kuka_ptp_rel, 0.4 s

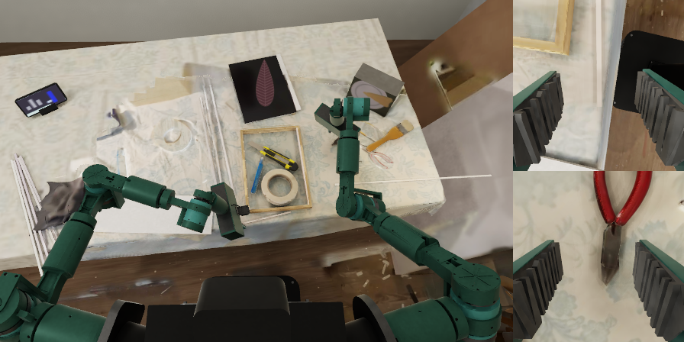R joints -44 100 119 -64 -38 87 35, 626 -321 56, 25 -23 -94, -67 -75 1, 45. L joints 14 84 2 -99 -67 75 -33, 308 29 61, 6 -26 -96, -97 -24 0, 47. Camera 2 -15 1155, 40 -1 -92, -1 -100 1

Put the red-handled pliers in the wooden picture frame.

R: PTP_REL {A1 0.01, A2 0.66, A3 1.97, A4 -0.22, A5 -3.58, A6 -0.61, A7 4.68}
R: GRIP(44.7)
L: GRIP(46.7)
